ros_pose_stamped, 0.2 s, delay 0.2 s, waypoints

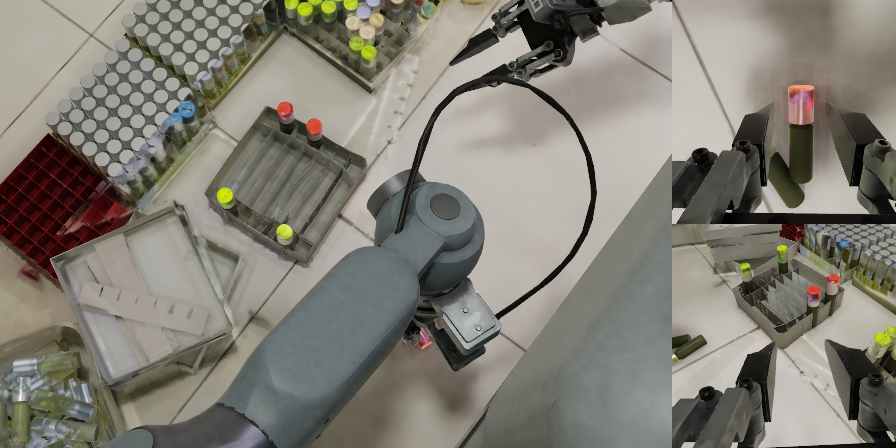R 283 -236 170, 46 72 -52, 85 -53 0, 34. L 145 1 45, -15 5 -99, 33 94 0, 34. Camera 131 192 1108, 16 -21 -96, -79 -62 0
right_pose: {position: {x: 0.2828, y: -0.2360, z: 0.1699}, orientation: {x: -0.763, y: -0.421, z: -0.430, w: 0.236}}
right_gripper: {position: 0.0336}
left_pose: {position: {x: 0.1446, y: 0.0013, z: 0.0455}, orientation: {x: -0.166, y: -0.983, z: -0.012, w: 0.079}}
left_gripper: {position: 0.0336}

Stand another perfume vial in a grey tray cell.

right_pose: {position: {x: 0.2826, y: -0.2356, z: 0.1697}, orientation: {x: -0.762, y: -0.422, z: -0.430, w: 0.237}}
right_gripper: {position: 0.0343}
left_pose: {position: {x: 0.1458, y: 0.0038, z: 0.0438}, orientation: {x: -0.168, y: -0.983, z: -0.014, w: 0.079}}
left_gripper: {position: 0.0341}
